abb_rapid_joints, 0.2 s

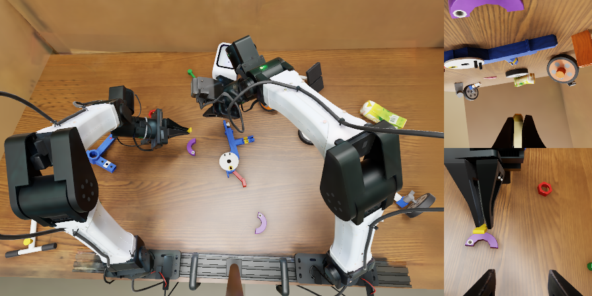R joints 29 119 100 -41 -36 -59, 398 84 177, 8 71 -70, 98 7 19, 40. L joints 9 110 66 -42 57 -83, 358 157 109, 16 -83 -53, 98 7 18, 6. Camera 42 6 748, 38 5 -92, 2 -100 -5
T_ROB_R: MoveAbsJ [28.9,119.1,99.9,-41.4,-36.0,-59.3], vmax, fine, tool0;
T_ROB_R: g_MoveTo 39.5;
T_ROB_L: MoveAbsJ [8.6,110.1,66.1,-42.0,57.4,-83.2], vmax, fine, tool0;
T_ROB_L: g_MoveTo 6.2;

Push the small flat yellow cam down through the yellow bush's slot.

T_ROB_R: g_MoveTo 38.9;
T_ROB_L: MoveAbsJ [7.6,115.8,76.9,-43.4,59.9,-86.7], vmax, fine, tool0;
T_ROB_L: g_MoveTo 0.0;
